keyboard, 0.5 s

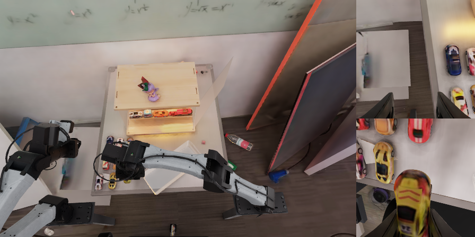R -192 858 202, -29 95 -9, 95 30 11, 28. L -404 794 315, 2 82 57, 100 0 -4, 40. Camera 956, 1 88 47, 100 -1 0

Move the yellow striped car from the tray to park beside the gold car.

R> a6 f39 s6 k2 e4 l4 x10
